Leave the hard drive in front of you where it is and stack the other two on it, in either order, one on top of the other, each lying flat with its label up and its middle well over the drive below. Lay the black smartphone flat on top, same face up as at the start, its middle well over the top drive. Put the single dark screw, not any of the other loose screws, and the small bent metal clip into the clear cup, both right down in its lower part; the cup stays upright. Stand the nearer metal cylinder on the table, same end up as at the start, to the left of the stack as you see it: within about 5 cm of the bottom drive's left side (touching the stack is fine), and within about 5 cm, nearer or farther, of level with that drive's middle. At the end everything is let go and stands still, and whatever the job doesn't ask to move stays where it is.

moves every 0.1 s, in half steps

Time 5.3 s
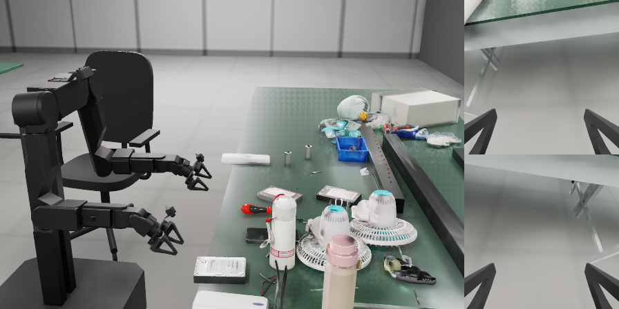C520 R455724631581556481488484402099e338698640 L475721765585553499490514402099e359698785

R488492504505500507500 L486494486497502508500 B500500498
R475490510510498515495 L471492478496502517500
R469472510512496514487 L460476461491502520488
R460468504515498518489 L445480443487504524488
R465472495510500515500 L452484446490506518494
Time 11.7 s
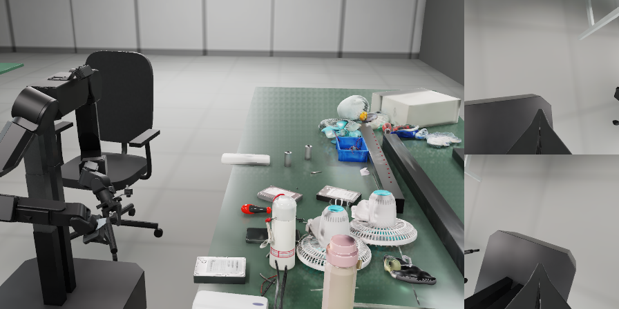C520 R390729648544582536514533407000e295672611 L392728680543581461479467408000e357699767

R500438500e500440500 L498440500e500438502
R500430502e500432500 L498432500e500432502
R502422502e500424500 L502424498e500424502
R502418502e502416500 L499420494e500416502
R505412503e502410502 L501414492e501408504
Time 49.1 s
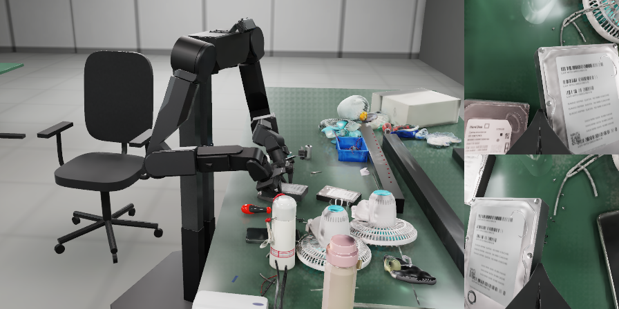C520 R542684649554583514479530407000e438649639 L552686673530582451450469419000e542651768

R494508590507508501500 L485496559497516504500
R490506595506508499500 L482496563496518506500
R490502597508508498500 L484492562496516504500
R490502592506508499500 L485490559495516503500
R493504593506510499500 L485490559496516504500
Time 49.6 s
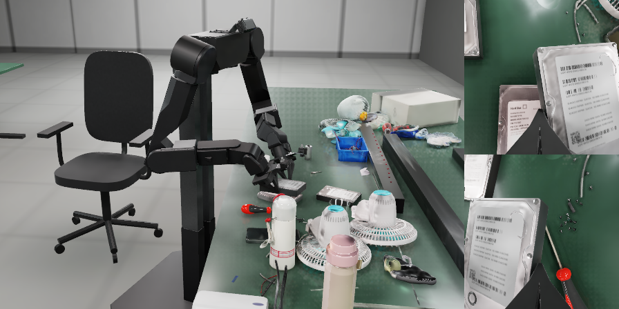C520 R541686665555583508468530410000e437652657 L554688688523582448440470426000e545644786

R491506594506508499500 L483492560496516504500
R491508594507508501500 L483492560496516504500
R490514592507508501500 L479494560497518504500
R490528574507506501500 L478504545497514504500
R489540557504500504500 L474514529496510506500e481484534
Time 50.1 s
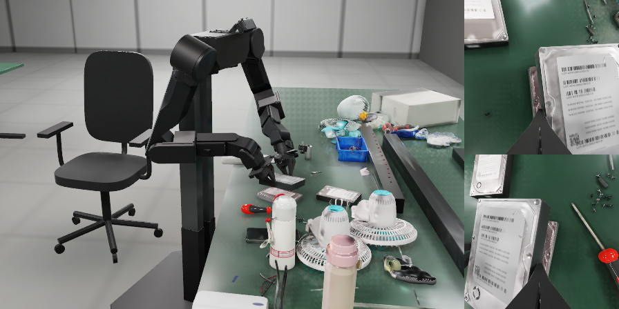C520 R539687681558581503459533415000e435651673 L555690701518582445432470433000e548635801

R490546534503496505500e504502491 L471520508496506506500e476500514
R493544526503496505500e509504478 L470522504498502505500
R495536516500492504500 L471516497496504506500
R494532510500494504500 L470508488495504507500
R493528508499494503500 L469504487495504507500
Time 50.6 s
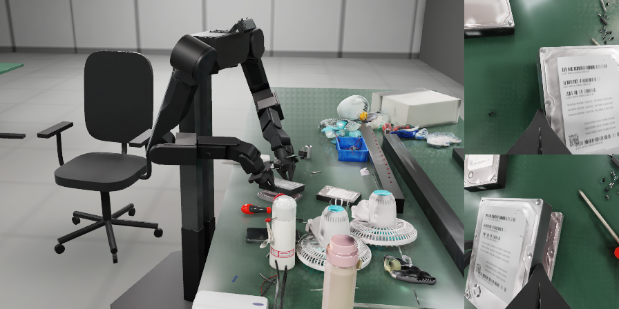C520 R539693684558582504458534416000e436651672 L556697704518582446432471433000e546635802

R492526506499494503500 L469502487494504505500
R491526505500494504500 L468500485495504507500
R492526502498496505500e505502470 L465500484495504507500
R492526502e507502470 L465500484495504507500
R493524504496492502500 L465502484495504507500
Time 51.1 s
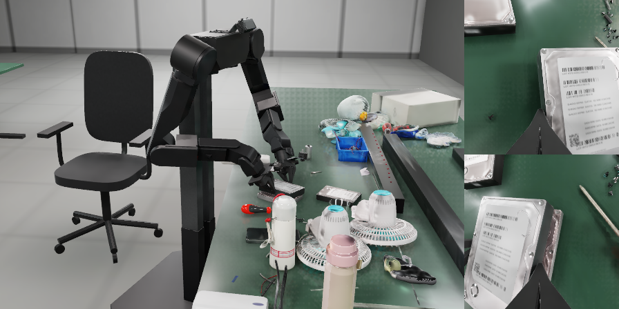C520 R539696684557582504458534416000e437652670 L556699704518582446431471433000e546636802

R487520496499494503500 L470500495495502507500
R481516489500494504500 L477498503496502509500
R479514486497496504500 L479496506496504506500
R476514483496498504500 L481494512498504505500
R476510483498498505500 L487492518
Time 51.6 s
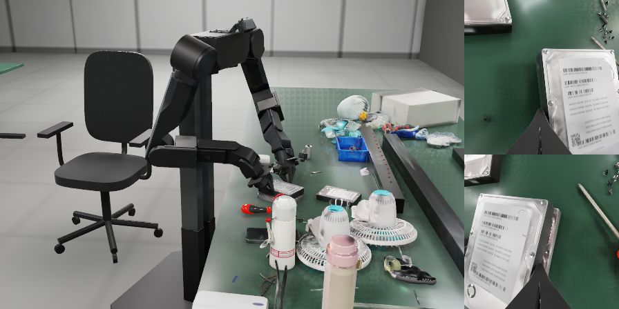C520 R539697684558582505460534415000e436652668 L556699703516581444432468434000e546635802

R476504479 L491490522
R477500476 L493486521
R476502474 L496484522
R475508477496500504500 L496490522
R474516479496500506500 L497494521
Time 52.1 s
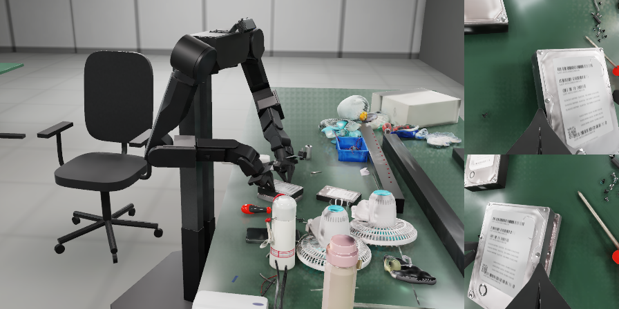C520 R539694683559580507461536415000e436652667 L555697704514581442431466436000e546634803

R472520480495500507500 L496498520
R473520482495500507500 L497498521
R473520482495500507500 L497498521
R472522480496500506500 L500500518
R479518486496498506500 L505500511
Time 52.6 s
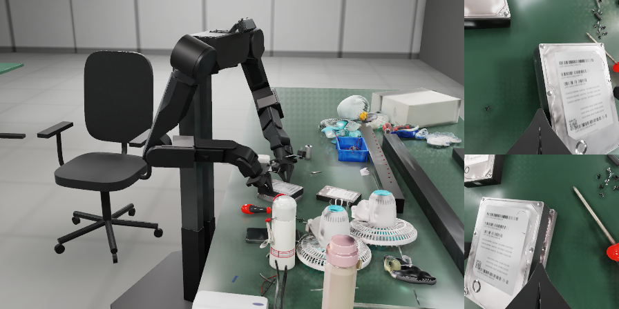C520 R537695682558581507461535415000e434651666 L554697706514581443431466436000e546633805

R487510493 L504500504
R496504497 L502500504
R498502496
R498502496
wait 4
R498474496 L502488504506504499514
R496448493 L505476506511508499506
R485438474495498498500 L514476502512514496506
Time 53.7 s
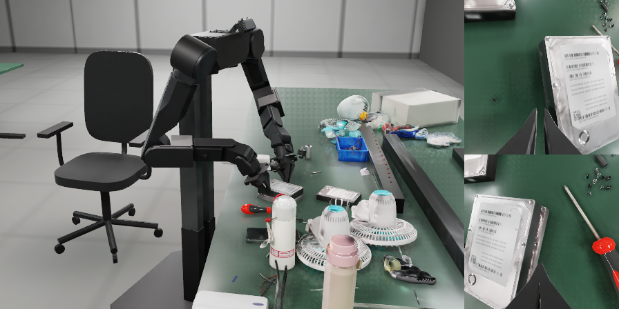C520 R535692679555583505460531414000e433650663 L554696709510585448430469435006e547632806

R472442458491496500500 L521484498513518495500
R459454449490496503500 L520494499515518495500
R460460446489496501500 L517500503518518495506
R461464444489496501500 L518502504518518495506
R458470438488496504500 L521502503515516495500
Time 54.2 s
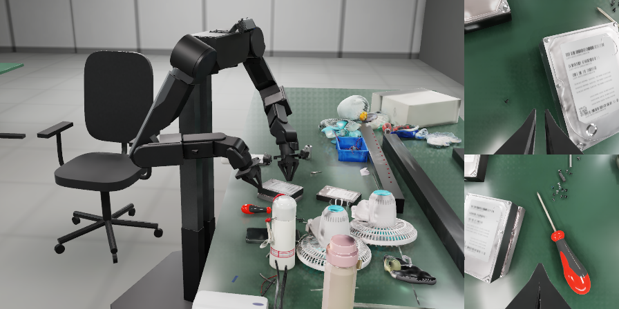C520 R525684667551586500464521409000e425646653 L556695710505591460421479443010e555630802

R472476458492498502500 L518504504512510496500
R472476462492498502500 L519506506513512495505
R464476455491496504500 L518506509516516496505
R453472438487494505500 L524504508518516495500
R469478457492496502500 L522502504513510495500
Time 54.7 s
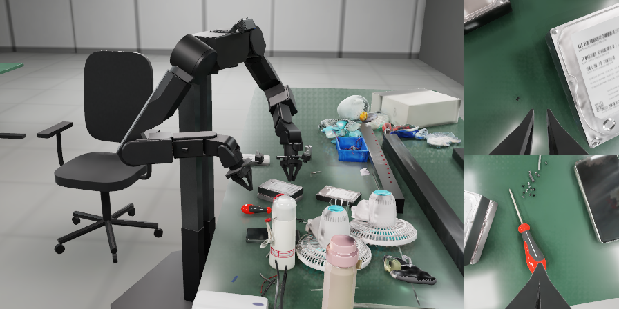C520 R516680654548588493467511406000e418639642 L559696712501596472415486449014e561628799

R471478465495496503500 L519504502513512495505
R469478462493496504500 L516506505516514496505
R465476453490496503500e467460470 L519504502513512495500
R471480465494498501500e471466479 L519502497509512496500
R483486484 L510502493505508497500
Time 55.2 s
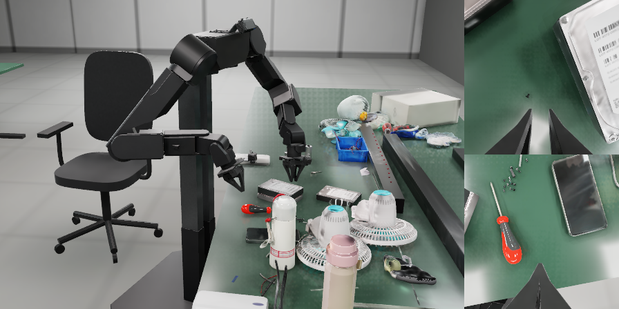C520 R509677645545589489469504405000e412632635 L561697715500598482410492457018e565626797

R487488487498498501500 L513502495508508498505
R487486484496498502500 L512502496510510497505
R487486482 L518500495509510496500
R487488488498498501500 L513500494507510496500
R489490492 L511502495507508496500
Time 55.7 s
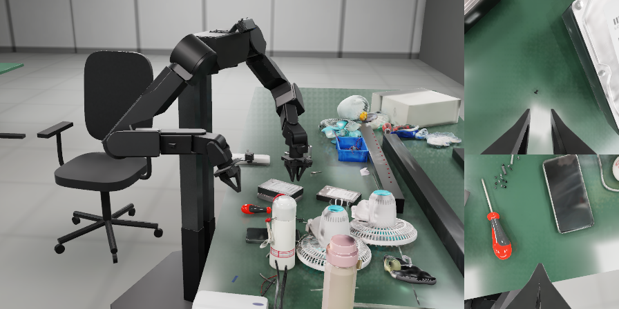C520 R506675641544589487471501404000e410629631 L563698717499600491408496462023e568625795

R491490491 L510502493507508496500
R495492494500500500500 L508500489504506498500
R497492499 L511500486505508497500
R500494504 L512500489510512497500
R502494504 L510500484505510497500
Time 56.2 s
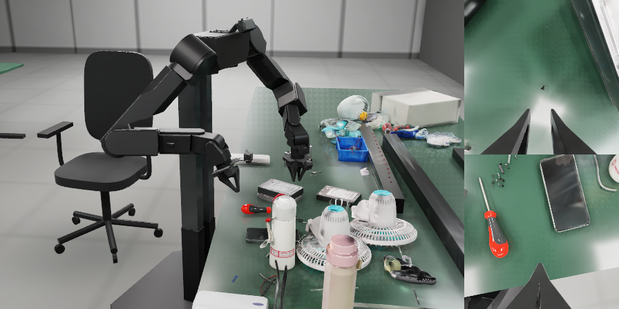C520 R505675640544589487471500404000e409627630 L565699719500600499406499467023e570624793

R500494504 L506498481
R500494504 L500500482
R499494503 L500498482
R501496502 L502498481
L502496486
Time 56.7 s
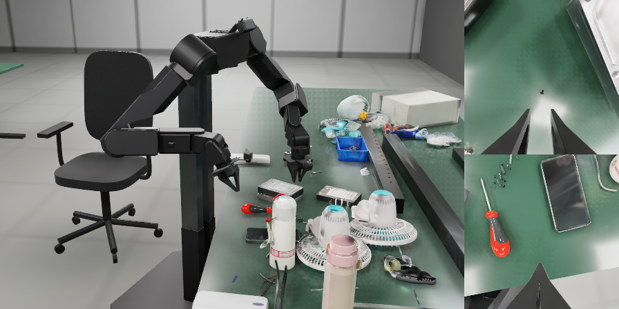C520 R505674640544589487471500404000e409627630 L565699718500600499405500468023e571625791

L504498494
hold
hold
hold
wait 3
L497512495
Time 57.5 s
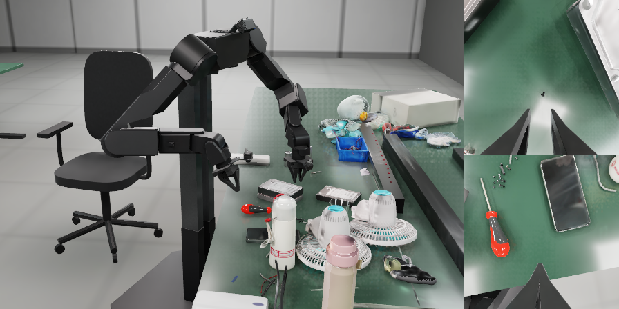C520 R505674640544589487471500404000e409627630 L565699717500600499405500468023e571625791

L496522491
L493526490
L494516496
L494514501
L494516501
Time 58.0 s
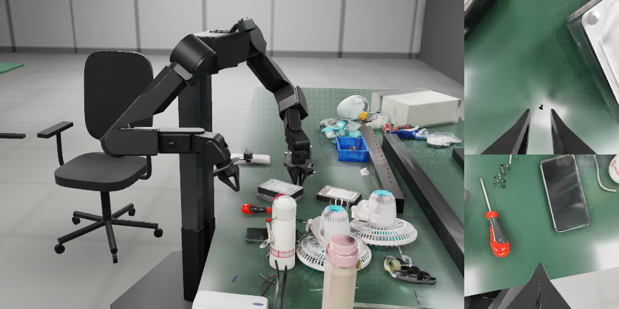C520 R505674640544589487471500404000e409627630 L565703715501600499405501469023e571627788

L492514502
L493512504
L494510505e504496496
L492510506e504496496
L493508504
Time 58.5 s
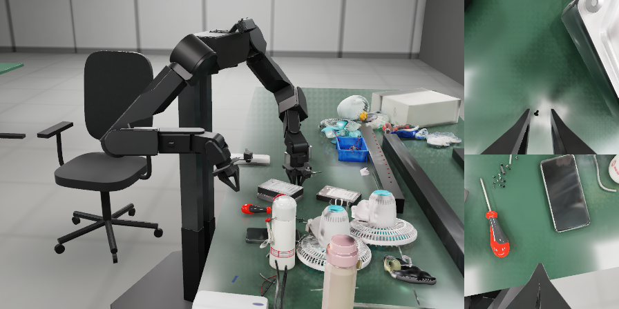C520 R505674640544589487471500404000e409627630 L564706715501600499405500470023e571627787

L503504501
L503506501
L503510501
L503512501
L504512503500498500495
L504512503500498500495
L504512503502498499495
L499510507503498501495
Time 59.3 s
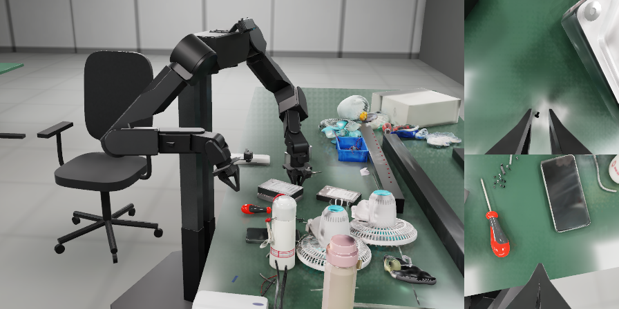C520 R505674640544589487471500404000e409627630 L564706714501600498405500470018e571627787

L499510507503498501495
L497510508503498501495
L497510508503498501495
L497510508501498502495
L497510508501498502495
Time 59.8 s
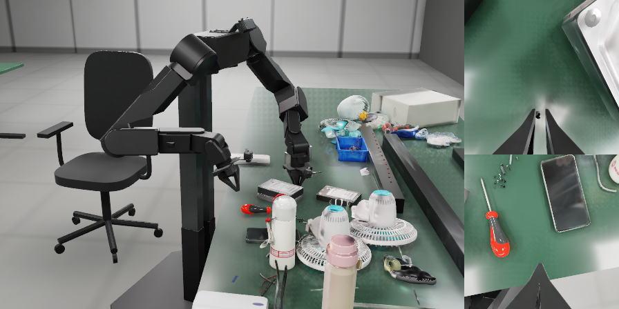C520 R505674640544589487471500404000e409627630 L564706714501600498405501470009e571627786

L500508509503498501495
L499506512503498501495
L493504513
L495504512
L496502511
L496502511503498501509
L496502511
L496502509
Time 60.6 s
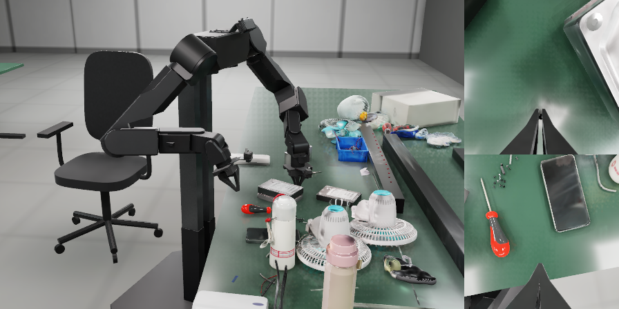C520 R505674640544589487471500404000e409627630 L565706714501600498405501470004e571627786

L496502509
L497502508
L496502506
L496502506
L496502504
L495502503
L495502503
L495502503
L495502503
L495502503
L496502504
L495502503
L495502503
L495490503
L496476502
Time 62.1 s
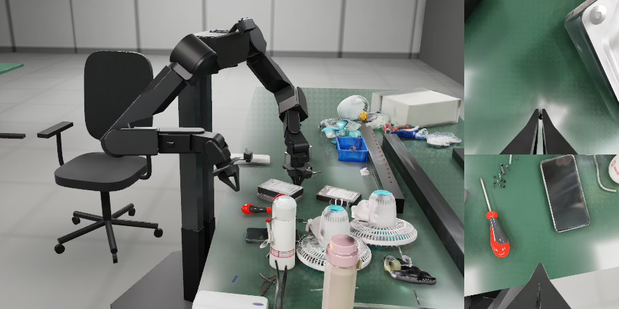C520 R505674640544589487471500404000e409627630 L564705715501600499405500469004e571627786

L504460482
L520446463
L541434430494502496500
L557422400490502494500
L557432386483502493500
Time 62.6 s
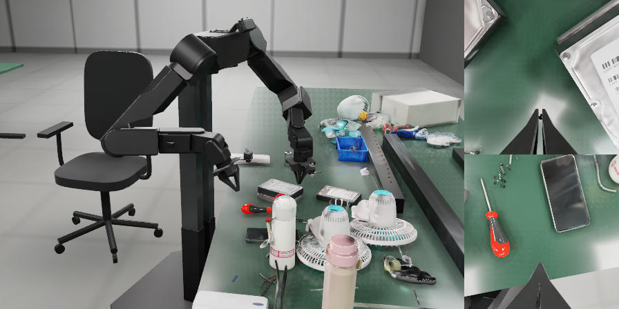C520 R505674640544589487471500404000e409627630 L566696707499600502405499470004e575626781

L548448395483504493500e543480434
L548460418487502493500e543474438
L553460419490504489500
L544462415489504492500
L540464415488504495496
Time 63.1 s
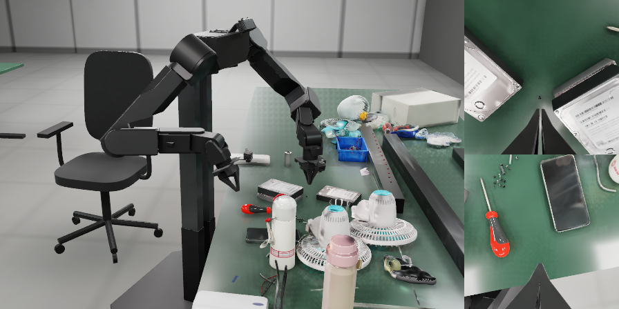C520 R505674640544589487471500404000e409627630 L573690690500600494404499472001e581623768

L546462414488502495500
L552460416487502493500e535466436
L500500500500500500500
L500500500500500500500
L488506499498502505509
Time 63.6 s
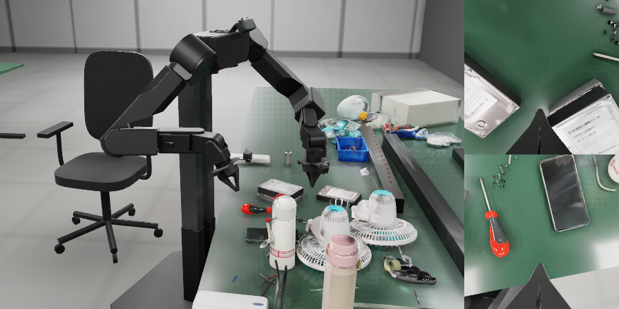C520 R504674640544589487471500404000e408627630 L573690682498600492404496474000e584622761

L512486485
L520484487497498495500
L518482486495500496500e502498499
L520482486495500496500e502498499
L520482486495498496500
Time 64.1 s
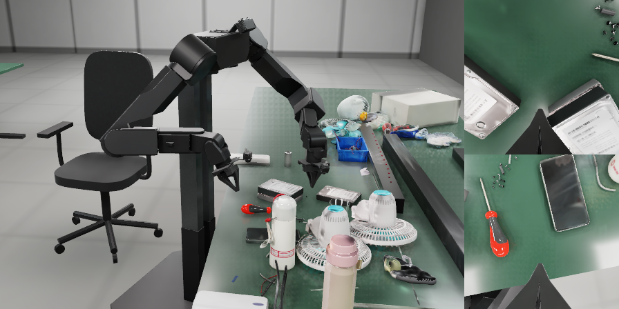C520 R504674640544589487471500404000e408627630 L574689682498600492404495474000e583622761

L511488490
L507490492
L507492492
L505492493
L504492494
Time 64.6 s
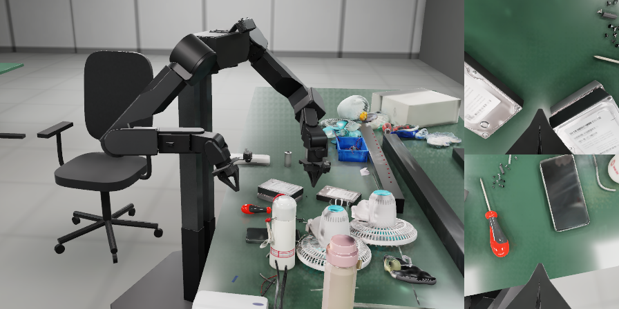C520 R504674640544589487471500404000e408627630 L575689681499600491404496473000e584622761

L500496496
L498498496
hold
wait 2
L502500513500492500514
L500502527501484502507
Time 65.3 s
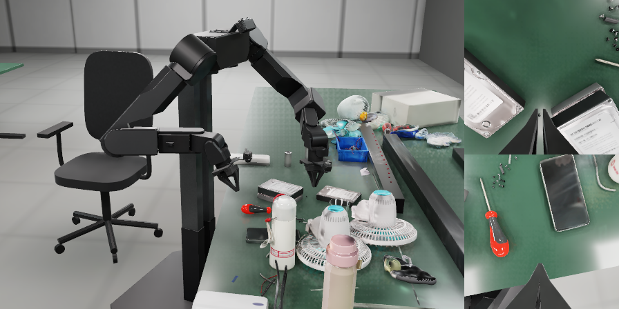C520 R504674640544589487471500404000e408627630 L576688681500600490405497470007e583622761

L496508549503474505505
L487518567506468508500
L489522562508478507500e498494539
L492520551505482506507e503490532
L497514547505484502507
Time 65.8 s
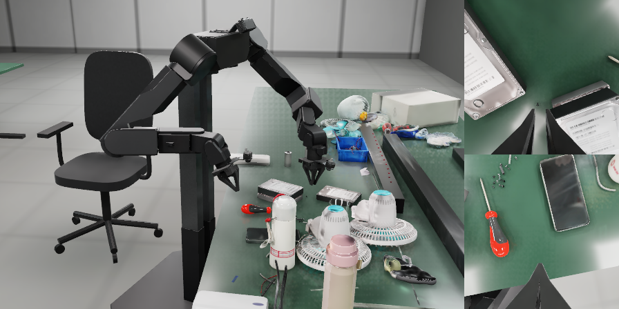C520 R504674640544589487471500404000e408627630 L576689688499600491414495450014e582623767

L497516551505482504500
L490520546505486506500
L489524535505492504500
L491524522e500496509
L492528524504496504500e502496508
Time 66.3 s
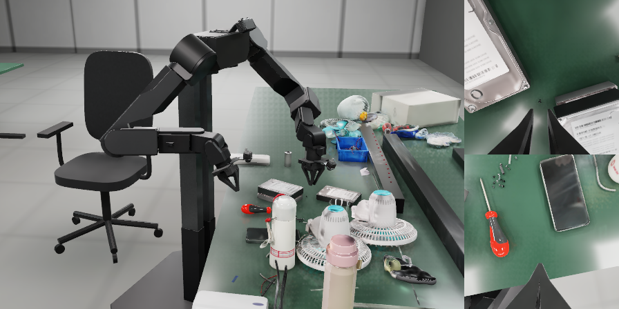C520 R504674640544589487471500404000e408627630 L575691692498600491418493444015e581624770

L495528530506496504500
L504524525505496502500
L500526527505496502500
L499526525505496502500
L492522524506496504500
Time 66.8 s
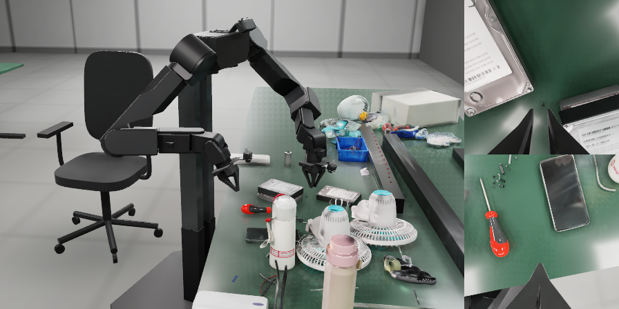C520 R504674640544589487471500404000e408627630 L577694693499600491419494442015e581624770

L489518523504498504500
L488516520504500504500
L489516522504498504500
L490516521504498504500
L489516522504498504500
L494512519
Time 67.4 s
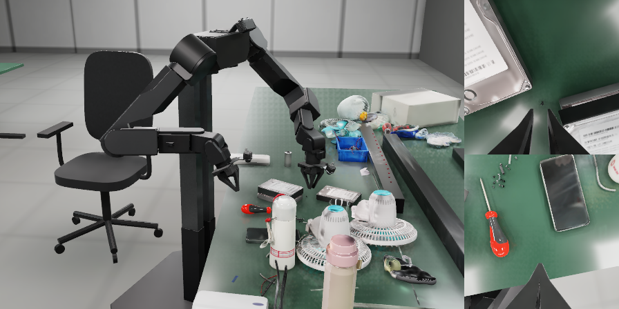C520 R504674640544589487471500404000e408627630 L575696694497600492419493441015e580625770

L500506513
L500502509
L498502505
hold
hold
hold
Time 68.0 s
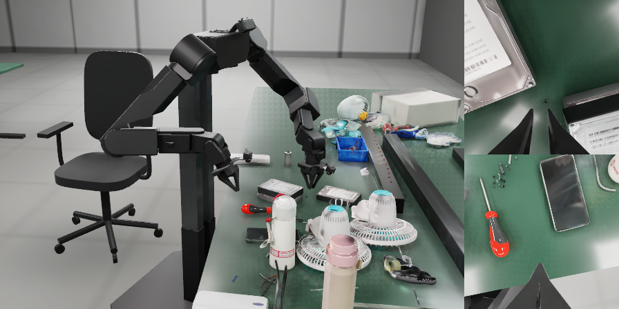C520 R504674640544589487471500404000e408627630 L575696695497600493420493441015e580625771

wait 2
L490514503501496502500
L483528506502492504500
L484526504502494504500
L488520499499494503500
L495516494498494501500
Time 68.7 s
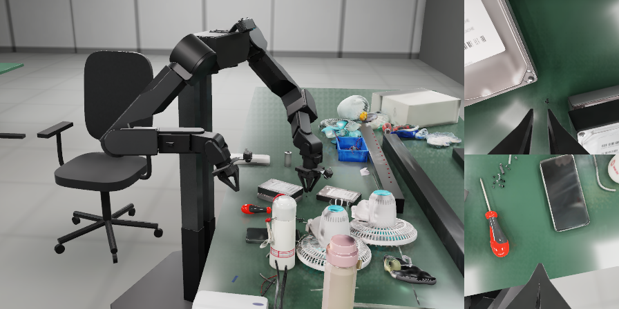C520 R504674640544589487471500404000e408627630 L573702699496600494422493437015e577627772

L489518496500494504500
L491514491499494503500
L496508484
L496506479
L498504479
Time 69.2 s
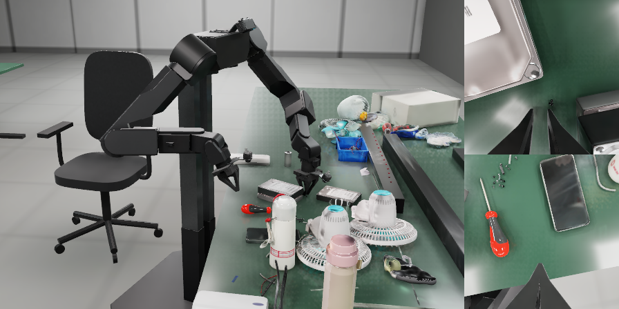C520 R504674640544589487471500404000e408627630 L571705701494600496425493435016e576628773

L499504480
L499506480
L497510481
L498512483
L499514485
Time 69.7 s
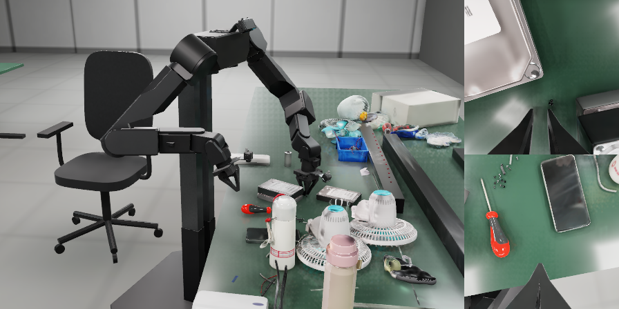C520 R505674640544589487471500404000e409627630 L571705701494600495425492435016e575628773

L499514485498498501495
L499514485498498501495
L501512484497498499495e491512487
L500510482497498499495
L496512484499500498495
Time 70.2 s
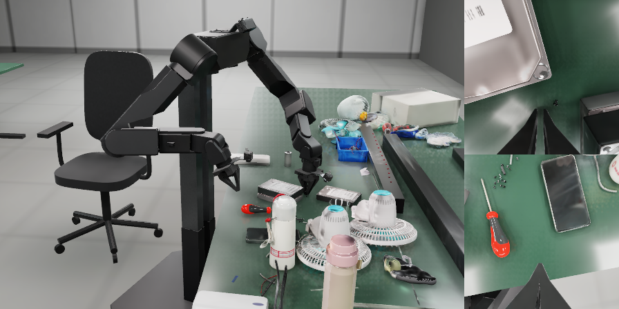C520 R505674640544589487471500404000e409627630 L572706702494600495426492434004e575628774

L495508480497500499495e491514482
L491508478
L488508477
L488508477
L488508477
L488508477497502499509
L488508477
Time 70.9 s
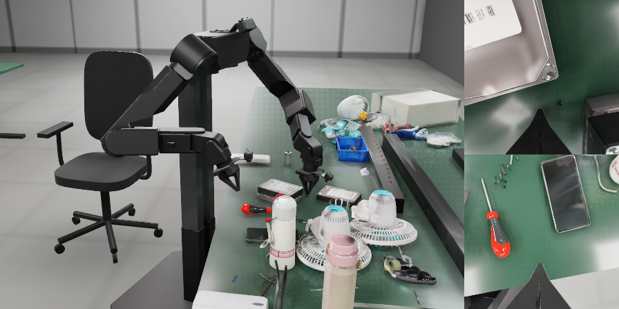C520 R505674640544589487471500404000e409627630 L573706702494600495426492433000e575628774

L488508477
L488508477
L488508477
L488508477
L488508477
L488508477
L488508477
L488508477
L488508477
L488508477
L488508477
L493502486
L496496496
L497486499496502497514
L498478501498502496514
L498480492499502498512
L503488483
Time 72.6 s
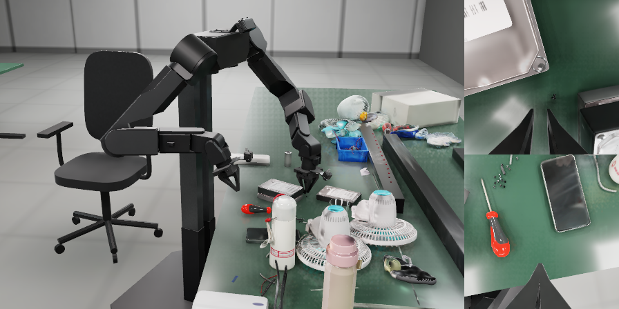C520 R505674640544589487471500404000e409627630 L572704702494600495426492434015e575628775

L502490477
L502492472
L503492470
L502492463
L503490465496502496500
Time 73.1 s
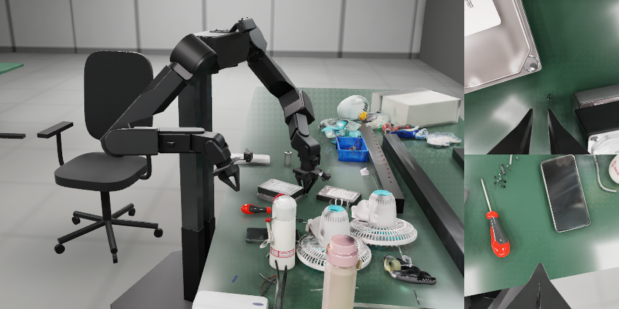C520 R505674640544589487471500404000e409627630 L570704701494600496426492434016e575629774

L509490473
L508490476
L506490477
L506490477
L506490477
L506492481
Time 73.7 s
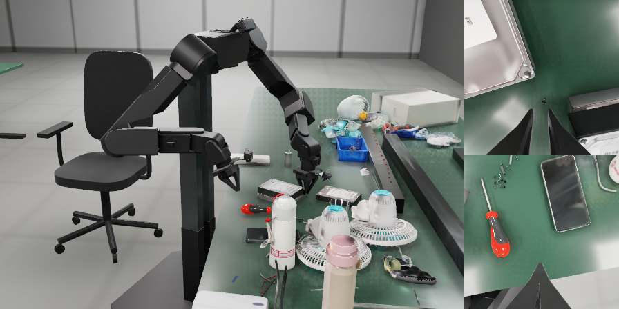C520 R505674640544589487471500404000e409627630 L571703699495600495425493434016e575629772

L504496491
L503498496
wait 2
L501500497
L501502497504500498500
hold
L496502496503502496500
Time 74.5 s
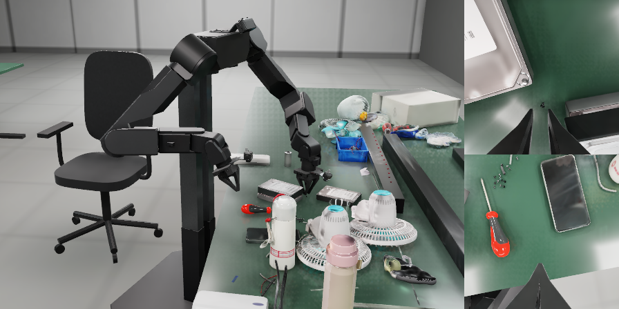C520 R505674640544589487471500404000e409627630 L572703698497600496425495434016e576629770

L496504500
L493504499504502498500
L497506499
L496508497
L498508501
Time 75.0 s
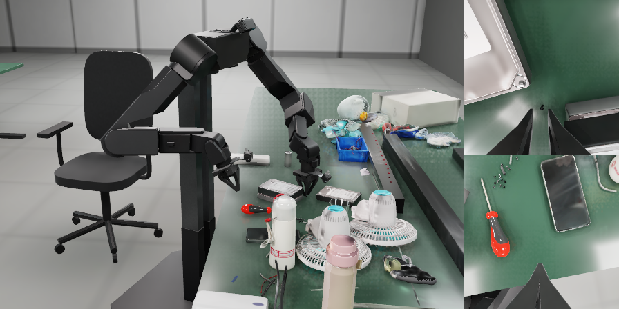C520 R505674640544589487471500404000e409627630 L571704697499600498425498434016e575630769

L496508502
L496510502
L494510501
L492510502
L493512504
